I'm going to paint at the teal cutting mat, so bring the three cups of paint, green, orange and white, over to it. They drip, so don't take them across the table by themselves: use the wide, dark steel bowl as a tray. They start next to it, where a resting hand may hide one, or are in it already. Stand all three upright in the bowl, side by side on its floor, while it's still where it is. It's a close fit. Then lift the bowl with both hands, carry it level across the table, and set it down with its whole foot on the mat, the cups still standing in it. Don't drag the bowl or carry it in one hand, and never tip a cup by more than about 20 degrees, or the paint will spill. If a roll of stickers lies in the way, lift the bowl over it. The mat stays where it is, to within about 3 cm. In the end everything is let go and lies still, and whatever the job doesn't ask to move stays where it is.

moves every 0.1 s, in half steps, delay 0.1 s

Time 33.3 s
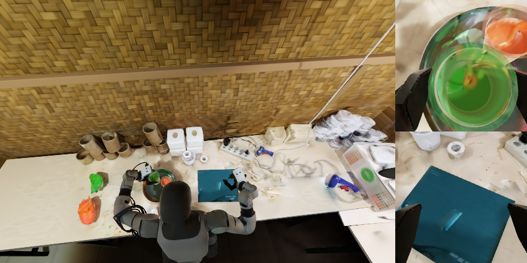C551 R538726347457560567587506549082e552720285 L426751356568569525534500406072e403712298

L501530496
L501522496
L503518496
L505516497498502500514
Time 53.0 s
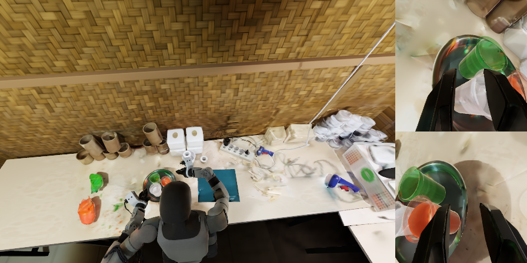C551 R459746364423555533564558551027e525722320 L413743332486546588576448540026e407707249

R482496499 L497504490497488490500
R482494497502498502500 L499504492499492492500
R482494497 L501502494499494492500
R482494497 L497502492499492494500
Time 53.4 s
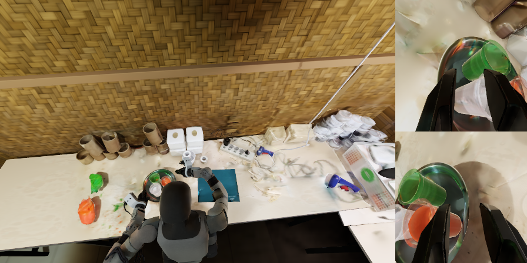C551 R458746364423555533564558551027e524723320 L412744331482547587571446544026e408708248

R482496497500498502500 L497504492497492492500
R480494495 L497502492499492494500
R480494497 L497504492499492494500
R480492497 L495502491499492494500
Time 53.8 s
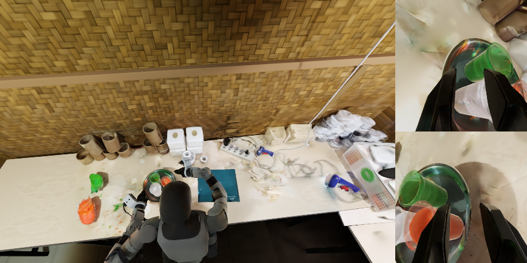C551 R457747364423555533564559549027e523723320 L410744330479548585567443548026e409708247

R482494497 L497502490499494494500
R482494497 L497504490499494494500
R482494497502498502500 L497500493501494494500
R484494496 L501500496501496496500
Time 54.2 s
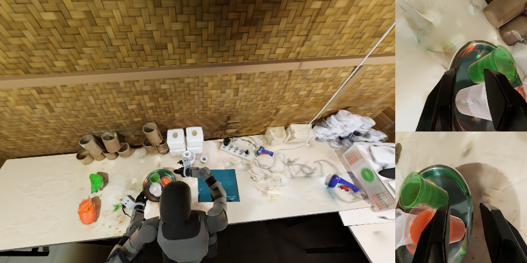C551 R456747365423555533564559549027e522723320 L409745329477549584564442551026e410708247

R486492496
R489492494
R489494494 L504498499
R489492494 L504498499
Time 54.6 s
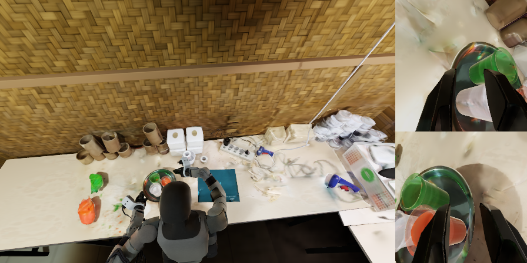C551 R455747365423555533563560549027e521723320 L408745329476549584562441552026e410709246

R490494497 L504500499
R494494497
R496498497
R498498498
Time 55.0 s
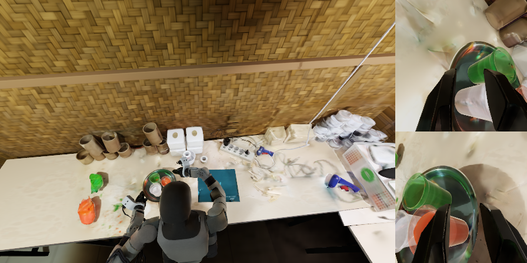C551 R454746364422554532563560550027e521723321 L409745329476549584562441552026e410709246

hold
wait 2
R496512501 L500512502
R492524503 L499524504
R489532505 L497532506
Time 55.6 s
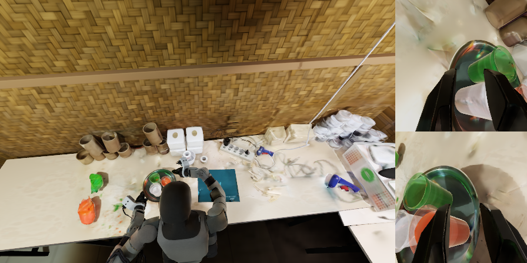C551 R453748364422554532562560551027e520723320 L409746329476549584562441552026e411710247

R493530505 L497530504
R493528503 L497528506
R493528503 L499528506
R492528501 L499528508
